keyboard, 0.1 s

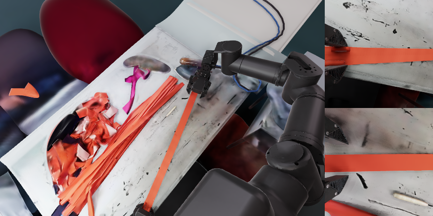R 172 898 445, -7 98 -16, -92 0 40, 59. L -70 901 -109, 21 86 46, 91 1 -42, 36. Camera 917, 0 93 37, 100 0 0

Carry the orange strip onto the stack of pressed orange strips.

R> d1 f1 L> x13
